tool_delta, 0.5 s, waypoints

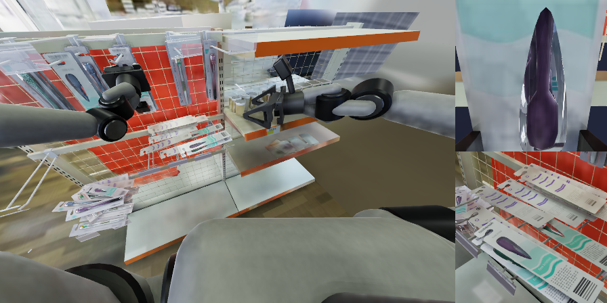R 71 199 371, -88 31 36, 37 0 93, 89. L -323 127 500, -37 -23 90, -92 0 -38, 45. Base. Camera 1222, 0 72 69, 100 0 0

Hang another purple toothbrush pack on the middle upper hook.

R500501500500500500500 L501501501500500500518 B500500500
